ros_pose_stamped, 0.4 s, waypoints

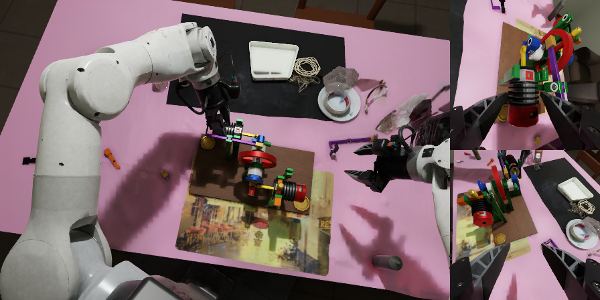R 519 -176 206, -2 54 -84, 100 5 1, 56. L 445 177 149, -26 -53 -80, -82 -32 48, 61. Camera 152 -5 960, 28 17 -95, 53 -85 0
right_pose: {position: {x: 0.5194, y: -0.1758, z: 0.2057}, orientation: {x: -0.660, y: -0.696, z: -0.198, w: 0.204}}
right_gripper: {position: 0.0560}
left_pose: {position: {x: 0.4452, y: 0.1767, z: 0.1491}, orientation: {x: 0.812, y: -0.493, z: 0.030, w: 0.311}}
left_gripper: {position: 0.0614}

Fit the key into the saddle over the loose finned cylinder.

right_pose: {position: {x: 0.5194, y: -0.1757, z: 0.2060}, orientation: {x: -0.660, y: -0.696, z: -0.198, w: 0.204}}
right_gripper: {position: 0.0553}
left_pose: {position: {x: 0.4478, y: 0.2038, z: 0.2443}, orientation: {x: 0.799, y: -0.532, z: 0.023, w: 0.281}}
left_gripper: {position: 0.0604}
